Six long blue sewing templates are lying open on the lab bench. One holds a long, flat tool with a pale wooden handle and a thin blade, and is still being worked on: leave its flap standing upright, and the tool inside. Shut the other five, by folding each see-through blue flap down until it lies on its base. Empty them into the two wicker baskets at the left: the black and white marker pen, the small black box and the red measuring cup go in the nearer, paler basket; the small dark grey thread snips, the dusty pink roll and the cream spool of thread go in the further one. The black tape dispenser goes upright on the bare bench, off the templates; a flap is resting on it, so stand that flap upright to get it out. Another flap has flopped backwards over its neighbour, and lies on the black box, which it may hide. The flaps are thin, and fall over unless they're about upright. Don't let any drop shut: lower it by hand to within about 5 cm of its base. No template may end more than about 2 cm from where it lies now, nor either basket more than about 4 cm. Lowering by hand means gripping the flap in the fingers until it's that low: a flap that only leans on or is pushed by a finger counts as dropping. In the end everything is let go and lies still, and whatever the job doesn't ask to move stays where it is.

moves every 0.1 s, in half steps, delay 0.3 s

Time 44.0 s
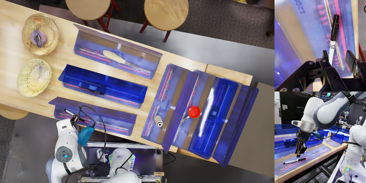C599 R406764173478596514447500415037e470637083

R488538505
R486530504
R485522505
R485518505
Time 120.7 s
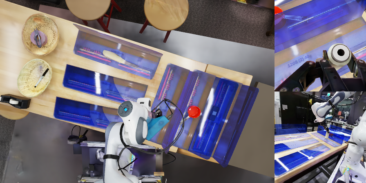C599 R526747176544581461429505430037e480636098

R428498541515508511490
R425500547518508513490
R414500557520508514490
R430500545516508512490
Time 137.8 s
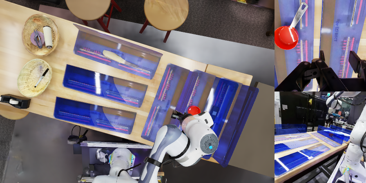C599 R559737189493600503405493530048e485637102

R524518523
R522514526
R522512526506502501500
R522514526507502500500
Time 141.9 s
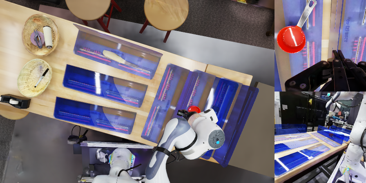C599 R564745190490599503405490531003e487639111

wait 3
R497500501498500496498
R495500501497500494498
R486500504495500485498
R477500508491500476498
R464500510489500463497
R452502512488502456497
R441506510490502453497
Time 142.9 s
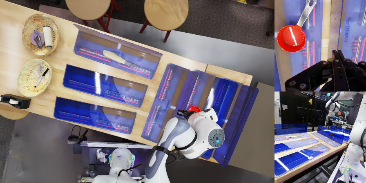C599 R564745191495600500405496531003e487639111

R438508508491500451497
R438512508492500449497
R438514508492500449497
R440518507494498450497
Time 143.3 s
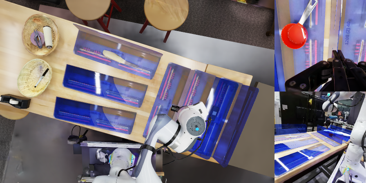C599 R558746194517598490407519530003e484638109

R440520507494498450497
R443524507494498450497
R446526506492498449497
R449530505489498450497
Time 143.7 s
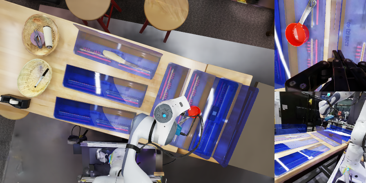C599 R551748196538591484413541528003e482638108

R452532507489498450497
R457536510488498449498
R460538509489498447498
R463540511489498447498
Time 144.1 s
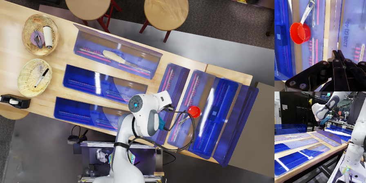C599 R544752197558579479425561524003e479639113

R470540513489498450498
R480528514492496461498
R487526515494496466498
R489522515495496469498
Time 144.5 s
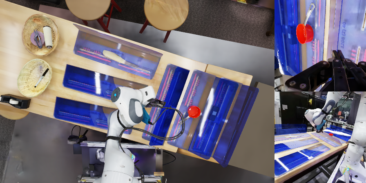C599 R538758198576559472443580518003e475642124

R492518514496496470498
R493514512498496476498
R495512513497494477498
R495510513499494478498
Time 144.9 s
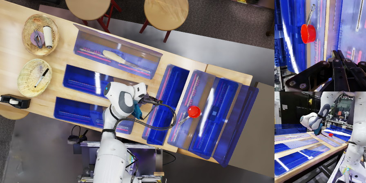C599 R536762198582549470453587514003e473646132

R495512513499494478498
R495508513499494481498
R495506513500494484498
R495504513500494484498
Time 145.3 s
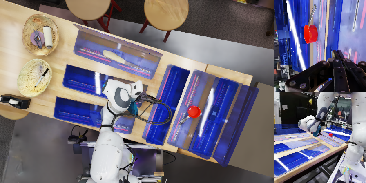C599 R535764198585541468461591512003e470649138

R496500511502492489498
R497498512502492492498
R497494512504492493498
R498494511503492495498
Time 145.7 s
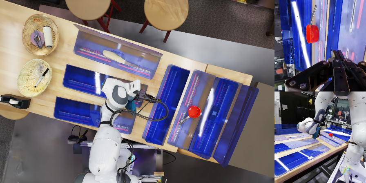C599 R535766199587536467466593510003e469652142

R498494511503492495498
R498494511503492495498
R497494510503492495498
R496494507502494497498
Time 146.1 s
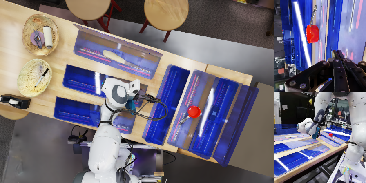C599 R535766199588535468467594510003e469653143

R497494501
R499494497
R501494494
R501494494
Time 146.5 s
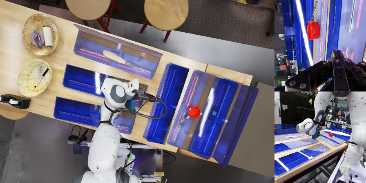C599 R534766201590533471468594509003e468653143

R501494494
R500494496
R500494496
R500494496
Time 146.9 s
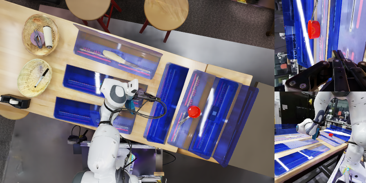C599 R534766200590533471468594510003e468653143

R500496496
R500496496
hold
hold
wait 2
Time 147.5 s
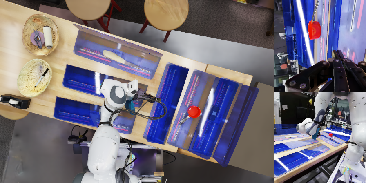C599 R534765200590533471468594510003e468652142

hold
R495506504
R491508504
R491506504500502500514
R491506504500502500514
R487504506500502500517
R483504509502500501507
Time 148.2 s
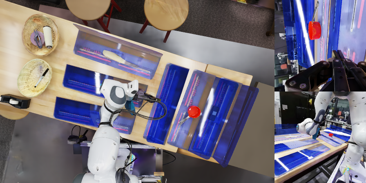C599 R534765200590533471468594510004e468652142

R466502515
R449500521501502503500
R461496516507508511500
R480496511512514519500
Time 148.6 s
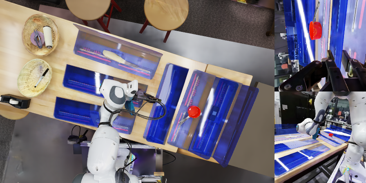C599 R534765200590532471469595510020e468652142

R519494499519522527500
R546494492524526535500
R566496490528528544500
R571498488529526546500
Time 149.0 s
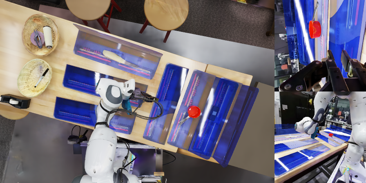C599 R530762201588536470467593515020e469650139

R569498489530526547505
R564498489531524546505
R559500490531522546507
R559500490532522544500
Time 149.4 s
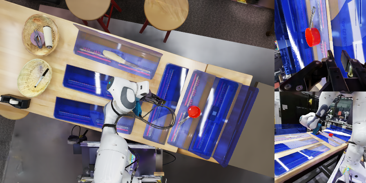C599 R543759199576554464456583533021e475646133

R560500493532522544500
R561498494532522544500
R563496499532522541500
R569492505533522540500
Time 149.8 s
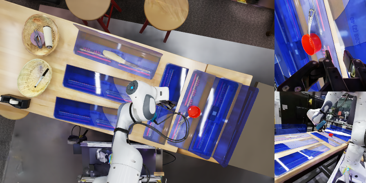C599 R555756195556575465447566553028e481642124

R571490509533522540500
R574488512534522538500
R578488513534522538500
R582486515535522536500
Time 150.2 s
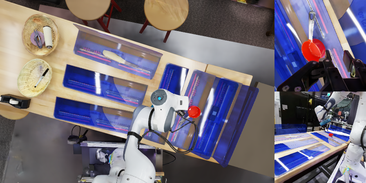C599 R563754191539587469444549567028e484641120

R581492516532520532500
R580500518530518529500
R566510522520514521500
R548528525513508514500
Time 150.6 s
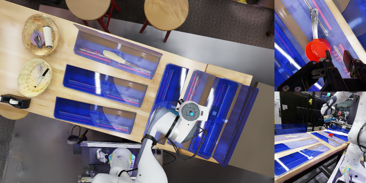C599 R574750188516597482447524582028e489641118

R533540526507504508500
R522546526503502506500
R522544526
R524540526
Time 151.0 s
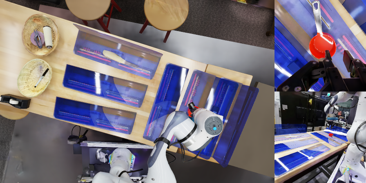C599 R579750187508599488450515586028e491642119

R527536525
R528536523
R528536523
R526532522506500501500
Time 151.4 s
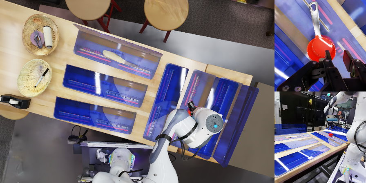C599 R579754187506599487451515586028e492643122

R525528524506500501500
R524524523506500501500
R523520525
R523518525
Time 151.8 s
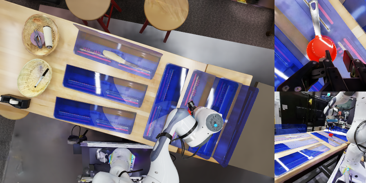C599 R579756187506599487451514586028e493644123

R523518525
R520516521
R516512516
R507506511
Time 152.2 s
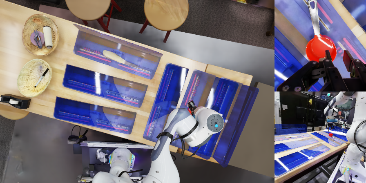C599 R580757188505599489451512586028e494644124

R503500506
hold
R497496498
R496496495
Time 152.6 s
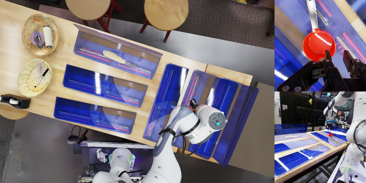C599 R583759190506599489451512586028e495646126

R494498494
R493498496
R493498496
R493498496
R493498496
R493498496
R493498496
R493498496
R496498495
R496498495
hold
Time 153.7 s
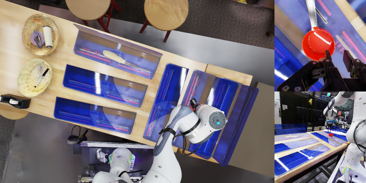C599 R583759191506599489451512586028e495646126

hold
hold
hold
hold
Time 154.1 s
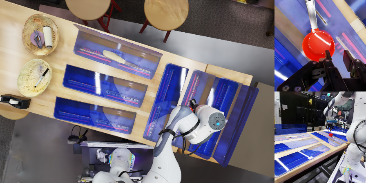C599 R582759190505599490451512586028e495646126

R501520498
R500538496
R500548496
R504552498
R509548501
R511544504
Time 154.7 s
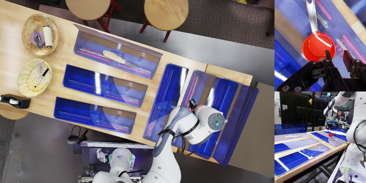C599 R581762188505599489451512586028e495646126

R514538508
R514536508
R514534508
R515534506
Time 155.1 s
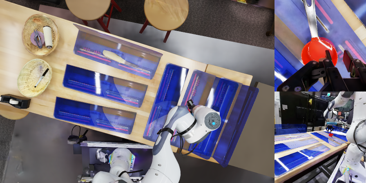C599 R580766188505599489451512586028e496646127

R515532506
R514526508
R514520508
R513516510
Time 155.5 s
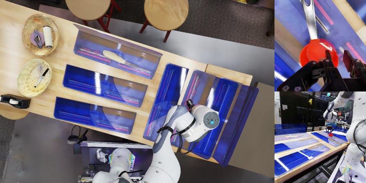C599 R580769187505599489451512586028e496647128

R513514510
R511512509
R510508506
R508504507
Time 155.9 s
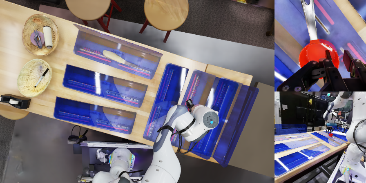C599 R581771188505599489451512586028e497648129

R506498506
R504496505
R502496504
hold
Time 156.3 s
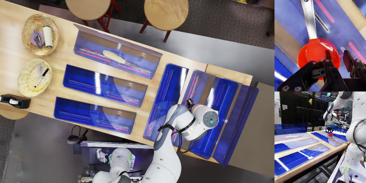C599 R582772188506599490451512586028e497648130

hold
hold
R498500496
R498500496
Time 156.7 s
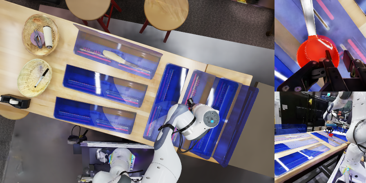C599 R582772189506599490451512586028e497649130

R498500496
R497500498
R497500498
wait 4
R500498500500500500472
R500498500500500500472
R500498500500500500475
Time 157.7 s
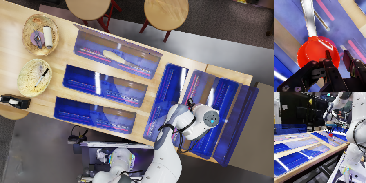C599 R582772188505599489451512586027e498649130

R500498500500500500485
R500498500500500500495
hold
hold
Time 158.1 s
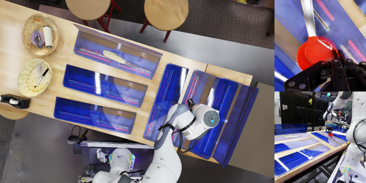C599 R582772188505599489451512586005e498649130

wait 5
R498470499
R497440501501498498496
R468436503500488500496
R438440504500478500496
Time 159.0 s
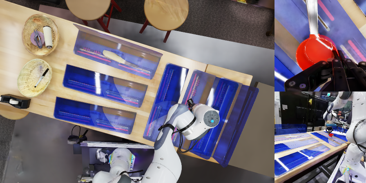C599 R582772189505599489451512586004e497648129

R424458500498474499496
R407474497497468498496
R398484492497466498496
R392488491497462498496
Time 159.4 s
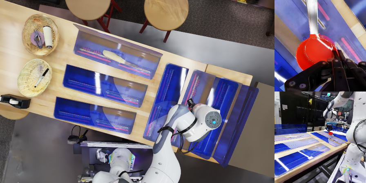C599 R578764191505599491445510583004e495646126

R420490486499472497496
R420490486499472497496
R419488488500468496496
R407490493500464496496
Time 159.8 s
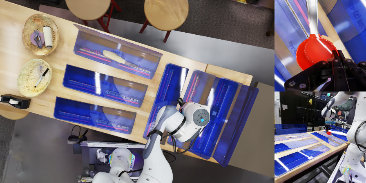C599 R564762193505599490433511573004e490642121

R398488497502462497496
R395488497502460497496
R398488497504460498496
R428490493503470495496
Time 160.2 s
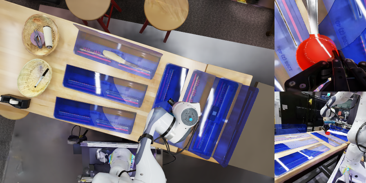C599 R552761194505599489422510562004e486640116

R431490492503470495496
R427492495503468495496
R414492497505464496496
R433494496505472496496
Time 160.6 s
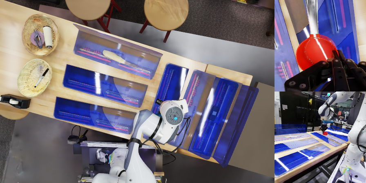C599 R539760195505599490413509549004e482638111

R429492496505472496496
R426492497505470496496
R415492499505464496496
R435494497503472495496
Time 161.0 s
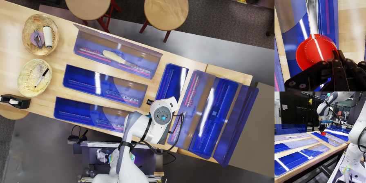C599 R526759196505599491407508535004e479637106

R433492496503472495496
R429492496503468495496
R417492496505464496496
R407490497504462498496
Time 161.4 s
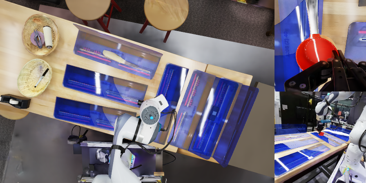C599 R516758198506600492403507524004e477637103

R404490498504462498496
R404490498504462498496
R432492493504472498496
R432492493503472499496
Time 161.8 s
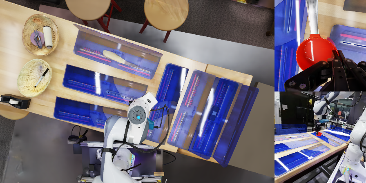C599 R503757199507600493400507507004e476636101

R427492495503470499496
R414490497502466501496
R430492494502474501496
R425492494502474501496
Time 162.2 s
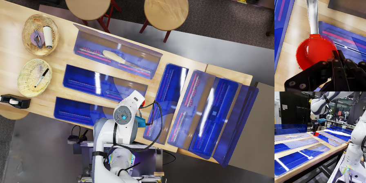C599 R492756201508600495401507492004e474636099

R422492495501472503496
R410490496501468503496
R402490499501464503496
R398488501501464503496
